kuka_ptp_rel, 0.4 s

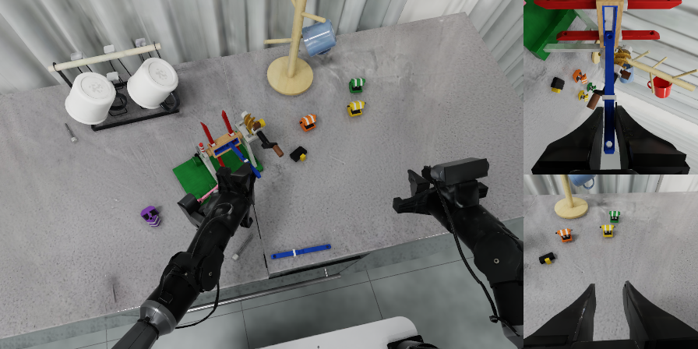R joints -19 62 -50 29 29 -32, 327 -338 178, 82 1 -57, 1 -100 -1, 27. L joints -44 98 -63 -29 -18 -89, 410 -25 153, 81 -53 -24, 38 17 91, 9. Camera 141 -2 759, 39 -7 -92, -20 -98 -1

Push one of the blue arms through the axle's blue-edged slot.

R: GRIP(27.2)
L: PTP_REL {A1 0.04, A2 -0.10, A3 0.11, A4 0.13, A5 -0.01, A6 -0.11}
L: GRIP(0.0)
